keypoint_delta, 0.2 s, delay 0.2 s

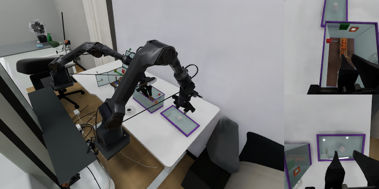R 242 560 571, 13 97 20, 63 8 -77, 47. L 50 571 727, 37 86 -37, -72 1 -69, 25. Camera 653, 0 61 79, 100 0 0

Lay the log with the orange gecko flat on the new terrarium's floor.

R500500500497499504503500497 L500501500502500503496501497
